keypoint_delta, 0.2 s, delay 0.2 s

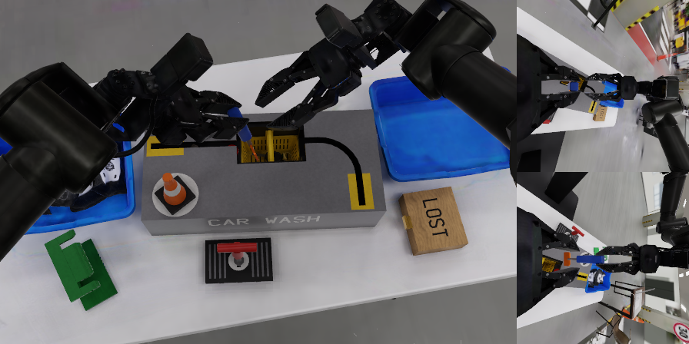R 17 812 421, -78 53 -34, -40 0 92, 42. L -36 774 397, 64 71 30, 43 0 -90, 24. Camera 1118, 0 93 36, 100 0 0

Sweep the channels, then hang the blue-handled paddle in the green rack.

R516488507503501497499501505 L490505498479503540495503493
